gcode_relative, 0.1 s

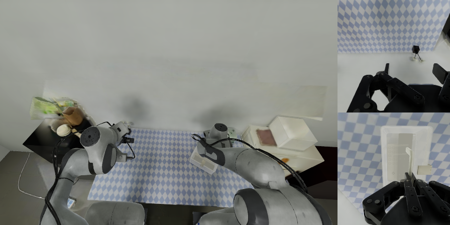R 406 -248 161, 0 0 -100, -88 48 0, 6. L 350 300 396, 48 -1 -88, 2 100 0, 88. Camera -57 26 1104, 68 2 -74, 5 -100 2

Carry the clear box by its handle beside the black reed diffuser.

T1 G91 G1 X0.1 Y0.0 Z10.1 A0.0 B0.0 C0.0 S0.1
